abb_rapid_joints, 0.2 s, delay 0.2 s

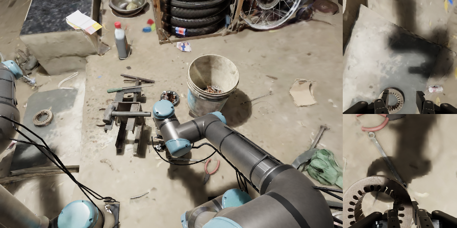R joints 109 -100 133 -123 -90 -31, 292 -38 117, 1 0 -100, -77 64 0, 26. L joints 119 -64 80 -106 -90 4, 507 723 181, -1 0 -100, -43 90 0, 51. Camera -120 -47 1004, 56 -2 -83, -7 -100 -2
T_ROB_R: MoveAbsJ [109.0,-100.4,132.6,-122.5,-90.1,-30.7], vmax, fine, tool0;
T_ROB_R: g_MoveTo 26.2;
T_ROB_L: MoveAbsJ [119.3,-64.2,80.1,-105.7,-89.8,4.4], vmax, fine, tool0;
T_ROB_L: g_MoveTo 50.7;

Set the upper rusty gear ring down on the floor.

T_ROB_R: MoveAbsJ [131.9,-90.7,137.7,-137.1,-90.2,-7.8], vmax, fine, tool0;
T_ROB_R: g_MoveTo 0.1;
T_ROB_L: g_MoveTo 50.6;
